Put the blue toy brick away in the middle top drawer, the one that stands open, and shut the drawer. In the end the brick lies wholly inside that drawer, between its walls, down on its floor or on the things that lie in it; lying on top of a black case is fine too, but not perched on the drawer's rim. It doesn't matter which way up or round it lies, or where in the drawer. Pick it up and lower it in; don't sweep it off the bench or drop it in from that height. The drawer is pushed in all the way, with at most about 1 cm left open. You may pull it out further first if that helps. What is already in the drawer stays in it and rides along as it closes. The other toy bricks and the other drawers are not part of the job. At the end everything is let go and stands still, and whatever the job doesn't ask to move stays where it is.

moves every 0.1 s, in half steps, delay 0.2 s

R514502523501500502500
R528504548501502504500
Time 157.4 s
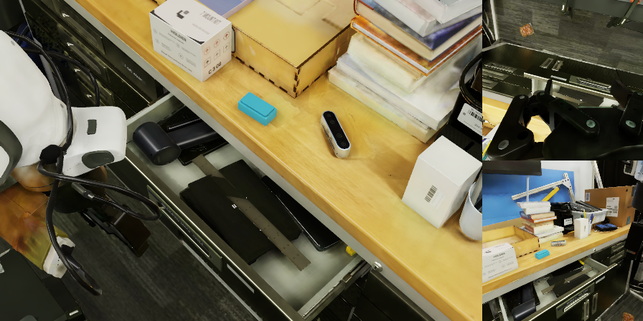C554 R459678343525597497424522561087e364607254

R542506571500502506500
R551506587501504508500
R558506595499506511500
R561506598499508511500
R563506599499508511500
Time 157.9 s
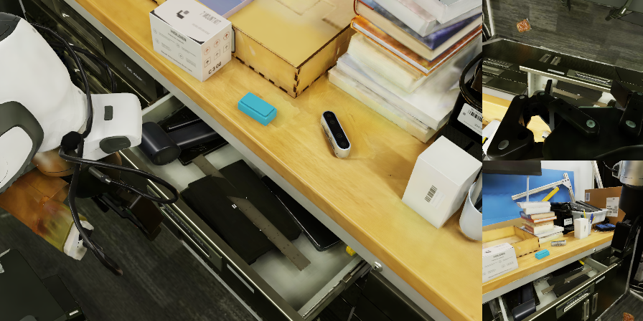C554 R463679350524597499423520561087e370601260

R562506602499508511500
R562506602499508511500
R563506604500508513500
R561506604502508512500
R561506604502508512500
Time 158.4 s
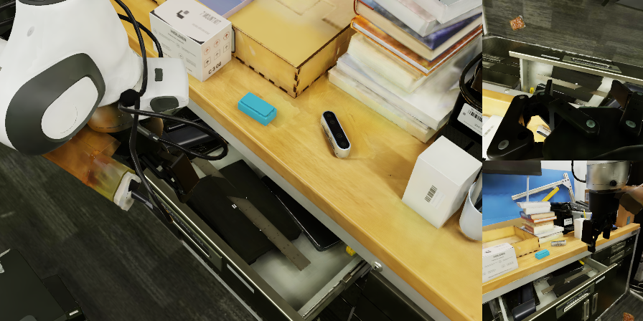C554 R472681364520598498424517562087e384591275

R561506604501508510500
R561506604501508510500
R560504603501508510500
R562504602501508510500
R561504598501508510500
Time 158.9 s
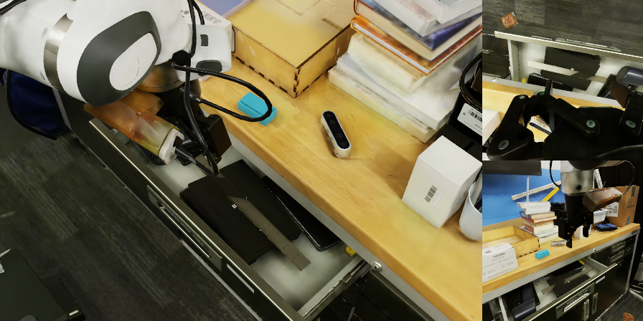C554 R482683382514599498424512564087e401587292

R560506596499508511500
R558508595499508511500
R557508593497508511500
R557514591497508511500
R557520591497508511500
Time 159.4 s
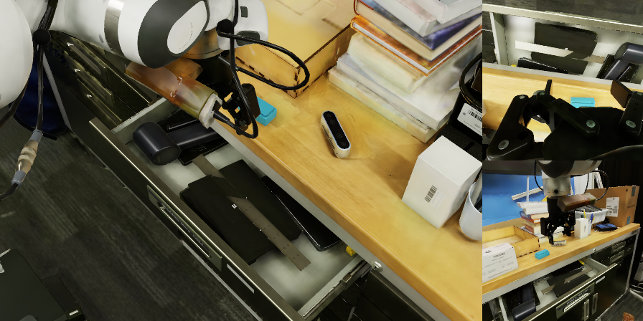C554 R492685399510600500425507566087e416589305

R555522585497506511500
R542516564496506508500
R536518554496506508500
R529514545497506505500
R525512540497504505500
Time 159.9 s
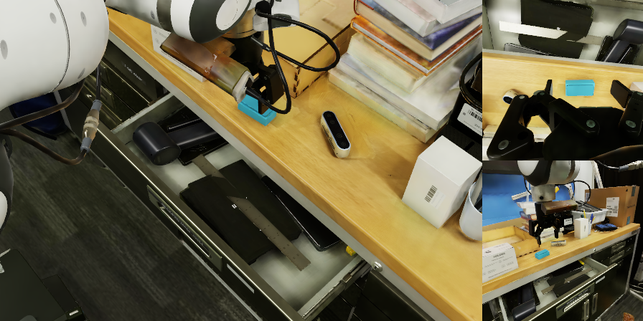C554 R500690413504600501427502568087e429595317

R522510535497504505500
R517508528497504503500
R514506525497504503500
R511504522497504503500
R511502520495504504500
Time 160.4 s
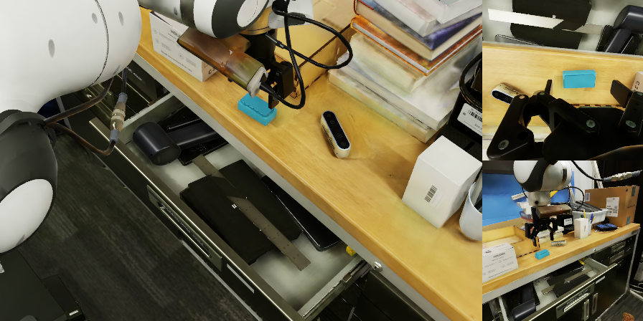C554 R504694419502600502427500569087e435600323

R510502518495504504500
R510502518497504503500
R507498515
R505496509
R502492506
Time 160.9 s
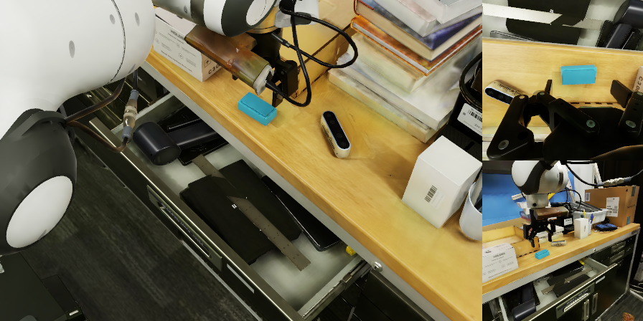C554 R506696422500600502428499569087e438602325

R499492504
R499490504
R499492503
R499492503
R499492503
R499492503
R499492503
R501492502
R501492502
R501494502
R501496502
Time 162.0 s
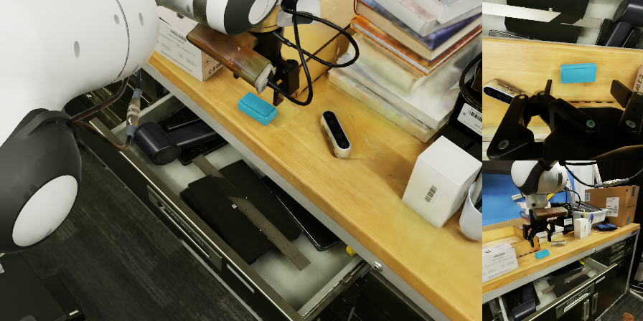C554 R506696423500600501428499569087e438603326

R501496502
R501496502
R501494502
R501494502
R500496500
R500496500
R500496500
R500496500
R500496500
R501496502
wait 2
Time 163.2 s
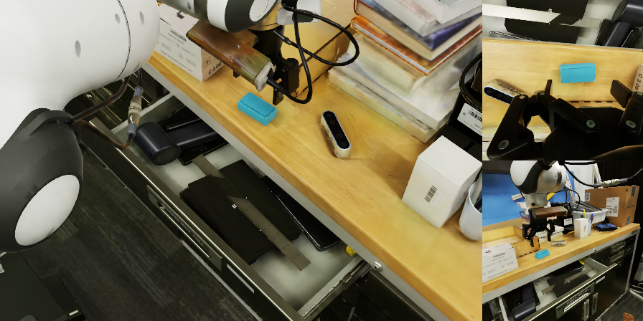C554 R506695423499600501428499570087e439603326

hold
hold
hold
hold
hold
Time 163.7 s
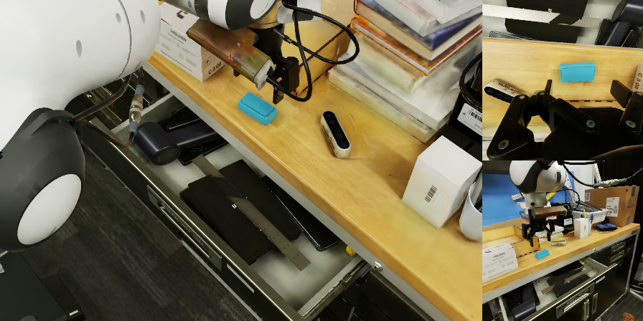C554 R506695423499600500429499570087e439604327

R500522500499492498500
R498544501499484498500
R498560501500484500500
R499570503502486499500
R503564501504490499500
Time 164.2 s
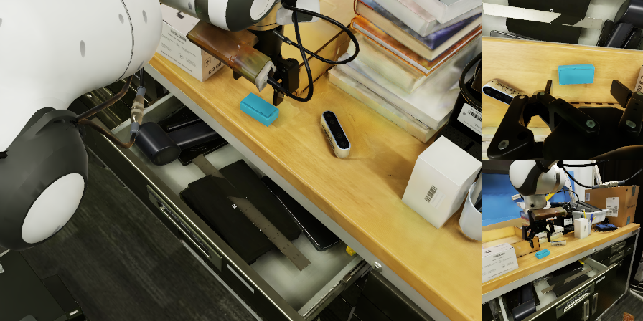C554 R506698423500600499427501568087e440604327

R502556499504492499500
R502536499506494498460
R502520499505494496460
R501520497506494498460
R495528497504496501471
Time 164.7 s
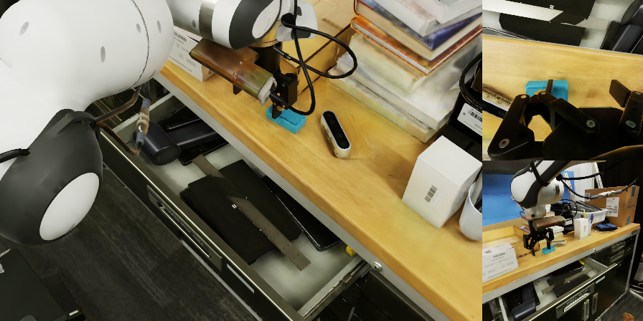C554 R506706423500600498425501566080e442607329

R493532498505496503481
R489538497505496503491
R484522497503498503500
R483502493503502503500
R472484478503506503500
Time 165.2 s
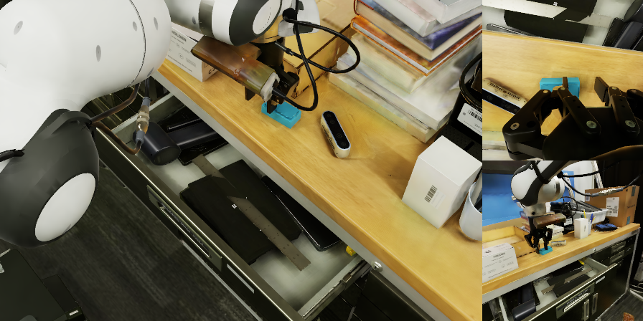C554 R508704423502600498425502566045e441606328

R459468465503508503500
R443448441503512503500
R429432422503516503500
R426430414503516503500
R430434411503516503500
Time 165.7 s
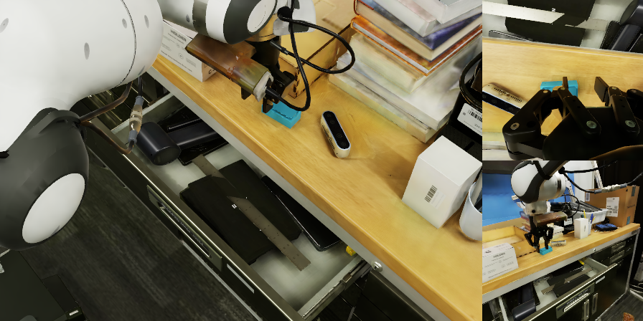C554 R505700421501600498427502568045e438603326

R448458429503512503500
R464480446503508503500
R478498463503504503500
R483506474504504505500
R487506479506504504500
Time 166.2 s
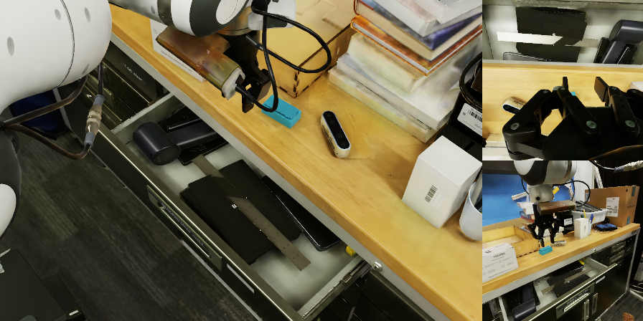C554 R497690412502600498432503573045e429596318

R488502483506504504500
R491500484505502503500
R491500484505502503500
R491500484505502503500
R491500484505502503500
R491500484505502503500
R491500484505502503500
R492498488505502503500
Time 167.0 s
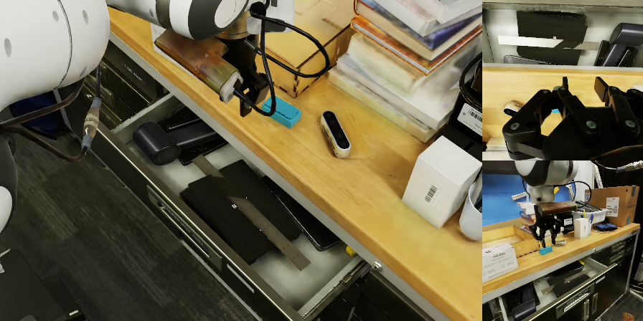C554 R496691411501600497432503573045e429595317

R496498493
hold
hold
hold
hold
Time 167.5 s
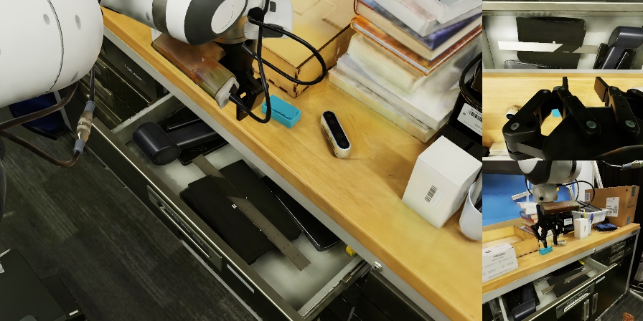C554 R495690409500600498433501575045e428594316

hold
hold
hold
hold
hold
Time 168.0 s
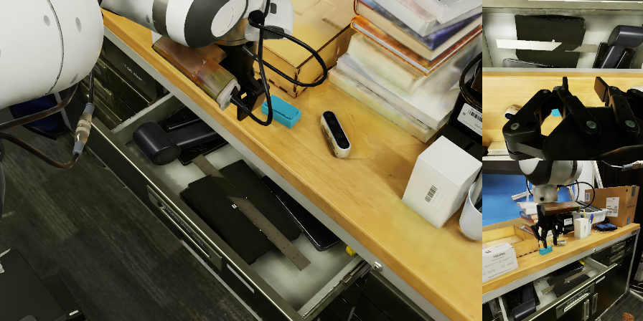C554 R495691409500600500433500574045e428594315

R520504510500498500509
R541508523500496500509
R565512538500492500523
R582518552500492500516
R585522557498492501514
R567522546496494501500
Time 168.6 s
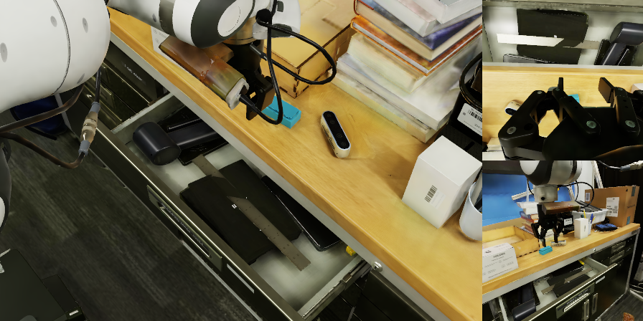C554 R499690411500600501431499572062e429595317

R561520539496494499516
R552516532494494500516
R549510528492496501513
R545510523492496501500
R542510520491496499500
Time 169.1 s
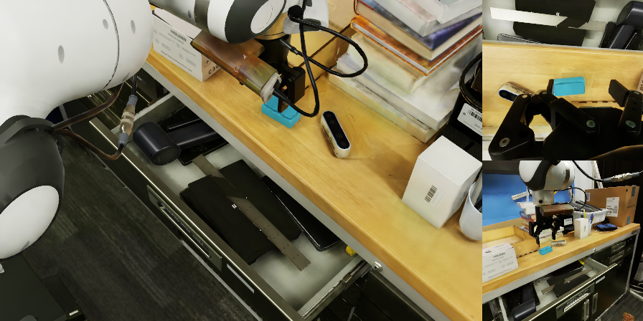C554 R509693417500600504429497570085e437601322

R537510516491496499500
R534510514491498499500
R531510513492498501500
R531510511492498501500
R528510510492498501500
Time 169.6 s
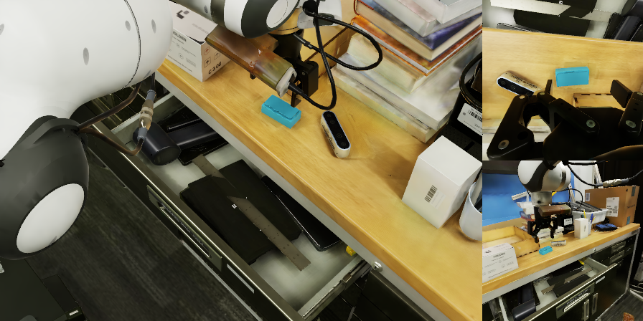C554 R514694421500600504427497569087e441604325

R523508505491498499500
R518508503491498499500
R515506501491498499500
R513506500492498501500
R513506500492500501500
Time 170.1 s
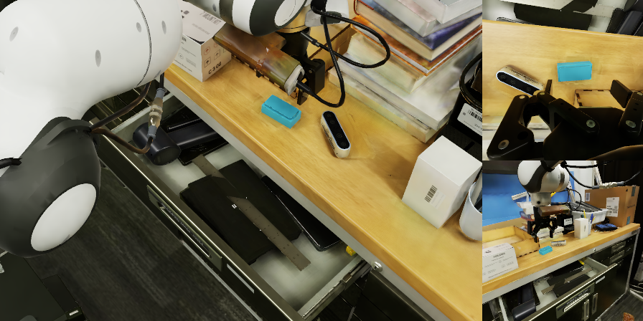C554 R516694422500600504427497568087e442606327

R510508499492500501500
R510508499492500501500
R510508499492500501500
R510508499491500499500
R510508499491500499500
R510508499491500499500
R510508499492500501500
R510508499492500501500
R509506503492500501500
R509504503494500500500
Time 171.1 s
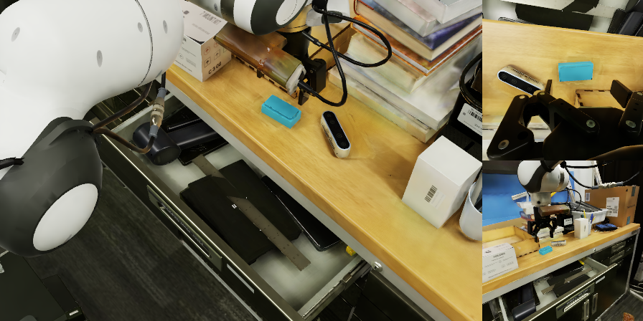C554 R516694422500600503427498568087e443606327

R508504504494500500500
R505502503
R505502503
R505502503
R505504503
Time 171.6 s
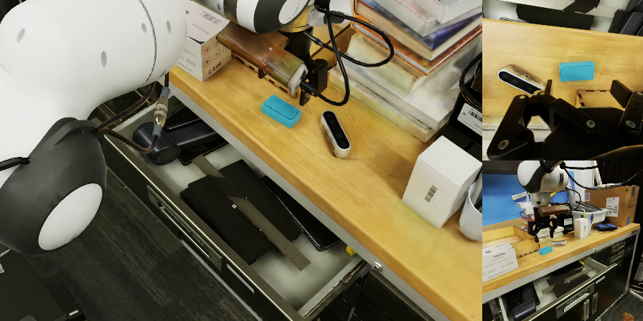C554 R517695422499600502427498568087e443607328

R505504503
R505504503
R505504503
R505504503
R504504505
R502502506
R499500504
hold
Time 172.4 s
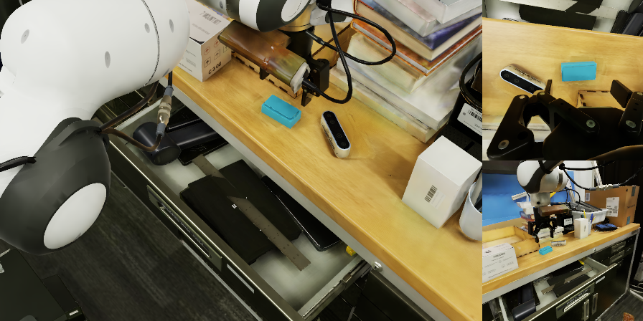C554 R518695421499600500426499567087e444608329

hold
hold
hold
hold
hold
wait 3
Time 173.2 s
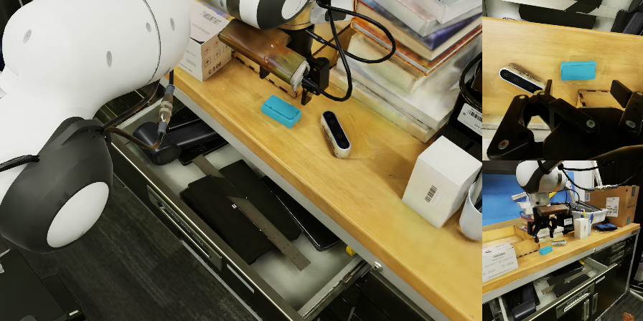C554 R518695422500600500426500567087e444608329

hold
R497522499500492500500
R495544497500484500500
R495562497502484499500
R497570497502486499500
R501566497504490499500
